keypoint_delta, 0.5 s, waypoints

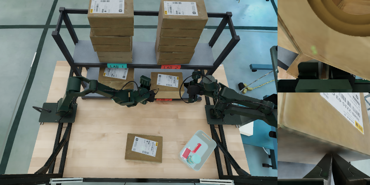R 302 903 488, -65 52 55, 1 -72 69, 0. L 90 909 484, 54 38 75, 7 -91 41, 0. Camera 1028, 2 90 43, 100 -3 0

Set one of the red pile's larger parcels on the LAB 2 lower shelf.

R498511513501500502500500501 L508512511491501506492501506
